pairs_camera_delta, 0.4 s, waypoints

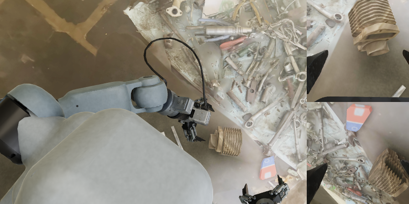R 342 245 1199, 18 -40 90, -88 35 33, 101. L 184 79 1251, 65 34 67, -31 93 -18, 100. Camera 1373, 0 -16 -99

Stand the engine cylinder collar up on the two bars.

R: position x=-1 y=+0 z=+0 grip=+1 | L: position x=+25 y=+37 z=+0 rotation rx=-5.8 ry=+3.1 rz=-11.4 grip=+1
